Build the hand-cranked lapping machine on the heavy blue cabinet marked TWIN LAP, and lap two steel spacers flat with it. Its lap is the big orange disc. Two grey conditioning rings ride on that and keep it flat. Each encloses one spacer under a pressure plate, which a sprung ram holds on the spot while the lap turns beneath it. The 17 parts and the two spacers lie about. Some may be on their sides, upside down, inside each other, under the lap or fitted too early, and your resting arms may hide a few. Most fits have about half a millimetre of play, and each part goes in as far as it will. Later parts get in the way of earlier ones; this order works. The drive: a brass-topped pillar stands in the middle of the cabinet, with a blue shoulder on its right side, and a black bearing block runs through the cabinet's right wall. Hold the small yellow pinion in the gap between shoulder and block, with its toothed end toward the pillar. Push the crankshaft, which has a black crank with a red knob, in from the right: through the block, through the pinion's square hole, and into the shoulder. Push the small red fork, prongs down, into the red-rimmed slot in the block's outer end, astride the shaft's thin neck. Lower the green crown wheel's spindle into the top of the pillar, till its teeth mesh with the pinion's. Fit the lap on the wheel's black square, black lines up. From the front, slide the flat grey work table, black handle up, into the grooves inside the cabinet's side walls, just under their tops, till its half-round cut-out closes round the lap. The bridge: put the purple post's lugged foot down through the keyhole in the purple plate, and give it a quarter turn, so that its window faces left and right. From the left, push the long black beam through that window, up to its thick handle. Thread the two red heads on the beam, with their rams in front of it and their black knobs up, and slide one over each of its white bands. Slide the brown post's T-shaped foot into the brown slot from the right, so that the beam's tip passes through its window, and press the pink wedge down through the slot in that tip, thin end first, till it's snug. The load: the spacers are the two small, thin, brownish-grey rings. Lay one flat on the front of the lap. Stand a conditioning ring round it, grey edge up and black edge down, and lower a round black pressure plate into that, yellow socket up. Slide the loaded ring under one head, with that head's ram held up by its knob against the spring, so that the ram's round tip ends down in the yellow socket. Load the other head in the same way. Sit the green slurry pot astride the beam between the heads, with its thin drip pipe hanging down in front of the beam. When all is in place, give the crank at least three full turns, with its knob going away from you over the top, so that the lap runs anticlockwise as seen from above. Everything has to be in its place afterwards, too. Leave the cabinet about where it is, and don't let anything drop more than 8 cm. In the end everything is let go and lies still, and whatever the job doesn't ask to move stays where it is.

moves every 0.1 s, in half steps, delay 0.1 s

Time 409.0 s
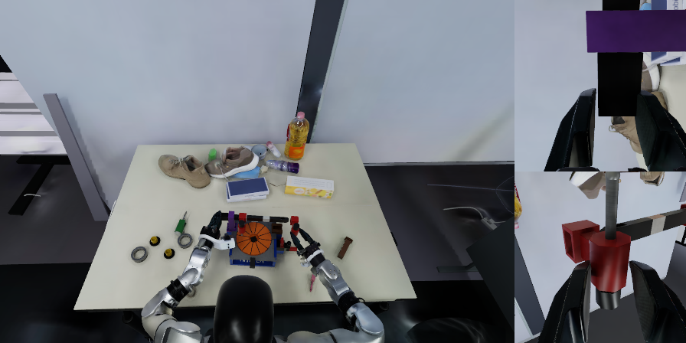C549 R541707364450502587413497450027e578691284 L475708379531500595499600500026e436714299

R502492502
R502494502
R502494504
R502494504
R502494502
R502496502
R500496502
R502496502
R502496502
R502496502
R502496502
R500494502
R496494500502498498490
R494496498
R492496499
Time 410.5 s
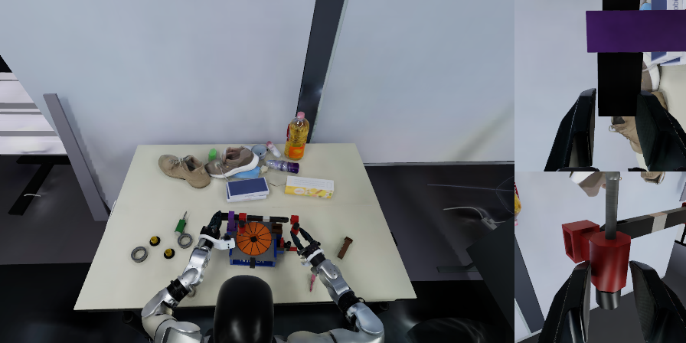C549 R541706364450501587413499450027e578691284 L475708379531500595499600500026e436714299

R490498499
R490500501
R486502503
R484502503
R482502501e497492512
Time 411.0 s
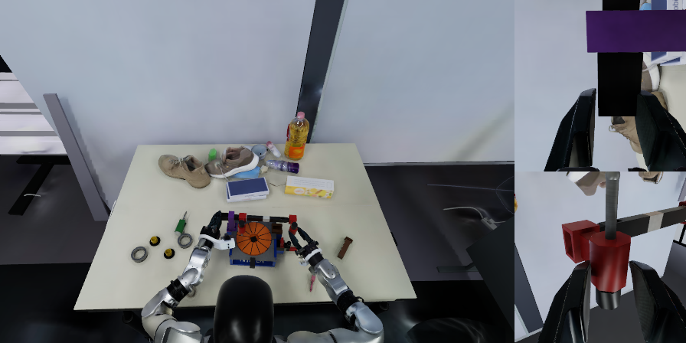C549 R539705364450500587413499450027e578691284 L475708379531500595499600500026e436714299

R482502499e499488512
R484506497
R484504495
R486504495
R494500498
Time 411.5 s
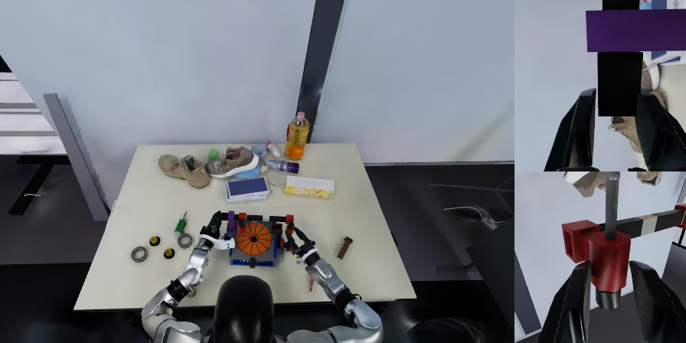C549 R537706364450501587413500450027e578690286 L475708379531500595499600500026e436714299

R496498500
R496498500
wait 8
R498500500
R496500500
R492500501
R488500501
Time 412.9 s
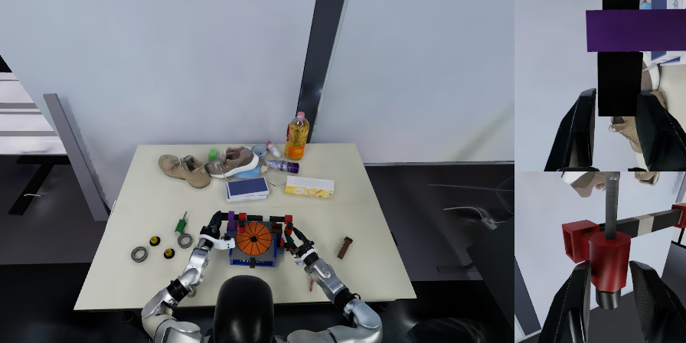C549 R535706364450501586414499450027e577690286 L475708379531500595499600500026e436714299

R484500499
R484500499
R484500499
R484500501
R484500499e497492512
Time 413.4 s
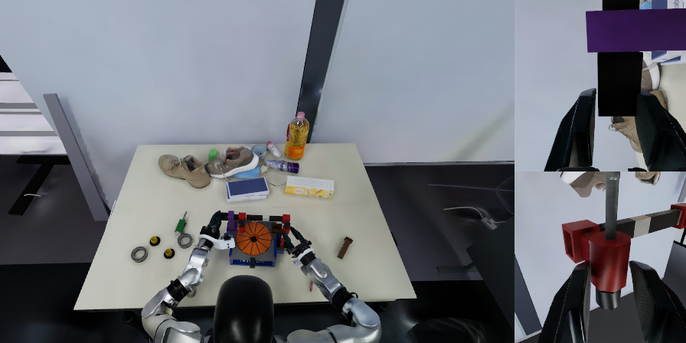C549 R533706365451501587413499451027e577690287 L475708379530500595499600500026e436714299

R484502499e497490514
R484502497
R486502497
R486502497
R486502497
